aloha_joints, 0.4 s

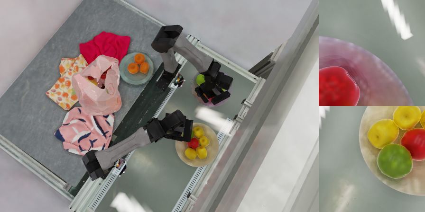R joints 63 96 88 -53 11 37, 180 38 158, 37 34 -86, 42 -89 -16, 64. L joints 5 75 49 -48 14 31, 232 306 61, 30 -21 -93, -48 -88 5, 62. Camera 170 -58 1053, -10 16 -98, 84 55 0
[0.084, 1.305, 0.854, -0.831, 0.242, 0.539, 0.84, 1.100, 1.680, 1.537, -0.927, 0.184, 0.654, 0.86]

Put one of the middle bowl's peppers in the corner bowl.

[0.084, 1.303, 0.854, -0.829, 0.238, 0.537, 0.73, 1.026, 1.874, 1.789, -1.113, 0.235, 0.844, 0.86]
